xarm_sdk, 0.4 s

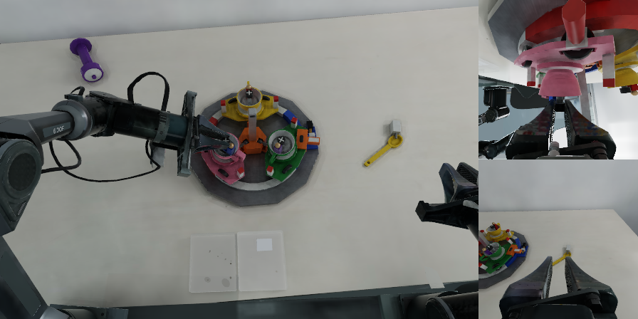R 189 -305 222, 91 1 -42, 0 -100 -2, 19. L 327 44 108, -1 -87 -50, 99 -7 9, 15. Camera 2 0 695, 43 2 -90, -4 -100 -4
right.set_servo_cartesian([189.3, -304.8, 222.2, -177.0, -64.9, -2.6])
right.set_gripper_position(158)
left.set_servo_cartesian([326.7, 44.0, 108.5, 169.9, 59.4, 77.4])
left.set_gripper_position(124)

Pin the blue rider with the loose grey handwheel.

right.set_servo_cartesian([189.3, -305.0, 222.0, -177.0, -64.8, -2.7])
right.set_gripper_position(149)
left.set_servo_cartesian([327.0, 44.2, 101.7, 170.1, 59.5, 77.3])
left.set_gripper_position(0)
